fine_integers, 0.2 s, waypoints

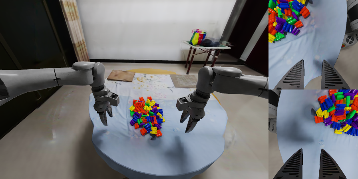R 438 -270 118, 0 6 -100, 100 8 0, 60. L 484 189 119, -1 -5 -100, -96 27 0, 60. Base. Camera 48 25 663, 81 0 -58, 0 -100 0
43841,-26953,11768,-21075,-22740,-608,5995,48440,18858,11862,18741,-24743,461,5987,0,0,0

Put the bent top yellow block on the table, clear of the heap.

43828,-26970,11746,-21080,-22732,-583,6044,48440,18857,11862,18730,-24731,469,5927,950,-128,37
